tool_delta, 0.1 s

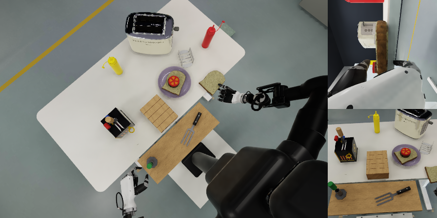R 316 944 308, -77 0 64, 0 100 0, 46, tips -21 109 187, -21 173 203, -34 117 152, -55 123 145, -76 129 139. L -97 815 -153, 63 50 60, -69 0 73, 35, tips 20 128 171, 22 199 183, 30 145 130, 52 150 125, 74 154 119. Camera 953, 0 98 18, 100 0 0

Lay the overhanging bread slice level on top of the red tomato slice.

R500499504500500500497t500499500i500500500 L500500500500500500506t500500500i500500500l500500500
